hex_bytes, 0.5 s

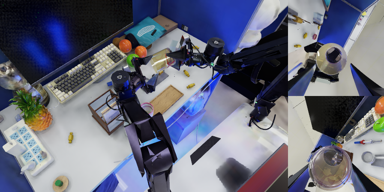R 99 529 553, -100 0 5, 2 90 44, 77. L 38 534 511, 63 1 77, -31 -91 26, 87. Camera 766, 0 83 56, 100 0 0

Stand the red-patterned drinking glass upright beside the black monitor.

8047FD80180080080096F8047F38D6800800800000
